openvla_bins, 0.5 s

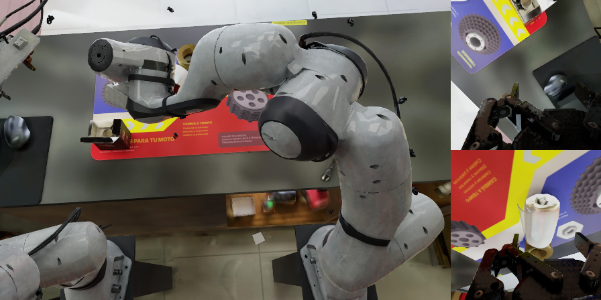R -189 -206 1072, 20 -3 98, -88 -45 16, 88. L -505 -164 880, 1 32 95, -49 83 -28, 88. Camera 1054, -1 -33 -94

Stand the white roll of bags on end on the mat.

131 133 160 129 129 125 255 128 128 128 128 128 128 255
